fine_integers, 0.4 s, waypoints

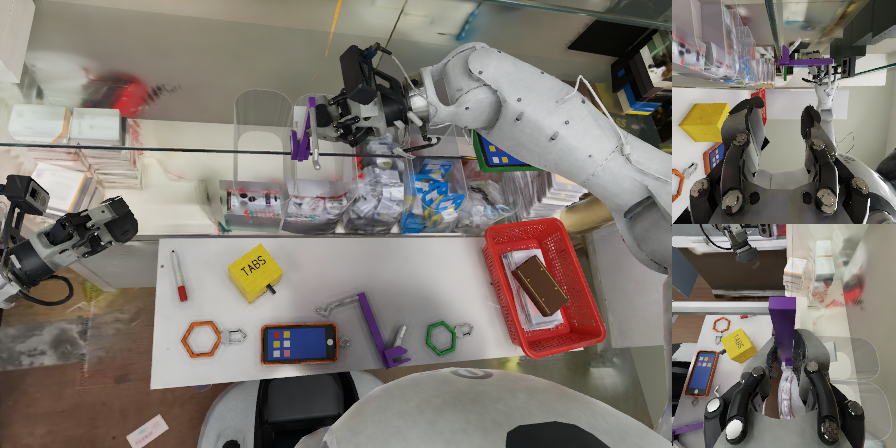R 498 91 325, -5 90 -44, 100 5 -2, 16. L 383 364 242, 57 -82 0, 0 0 100, 36. Camera 139 197 855, 34 -23 -91, -7 -97 22
49822,9091,32479,-14925,-15515,-9159,1610,38334,36435,24211,15222,4719,4774,3641

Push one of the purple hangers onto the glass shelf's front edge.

49971,9080,32486,-14925,-15515,-9159,3566,38338,36440,24217,15214,4733,4763,3716
